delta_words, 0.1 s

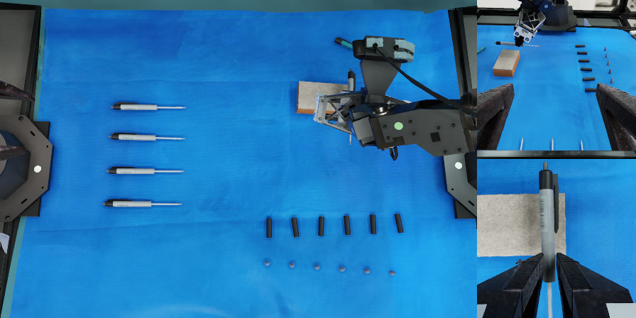R 210 704 272, 5 87 50, 100 0 -9, 9. L -266 479 163, 100 6 -2, -2 -4 -100, 63. Camera 769, 1 97 24, 100 -1 0

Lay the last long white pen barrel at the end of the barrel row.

R left 2 up 3 tipaway 0 close 9 L right 0
